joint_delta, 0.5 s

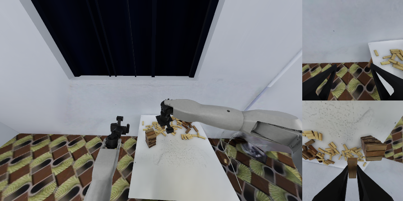R joints -77 -36 91 102 25 38 77, 547 -22 229, 10 3 -99, -29 96 0, 21. L joints -8 10 4 -116 1 46 1, 581 303 187, 89 8 -46, 1 -99 -15, 89. Torso joints -485. Base. Camera 154 61 769, 79 1 -61, 1 -100 0

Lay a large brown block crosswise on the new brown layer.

R499567508482498493505479 B500500501
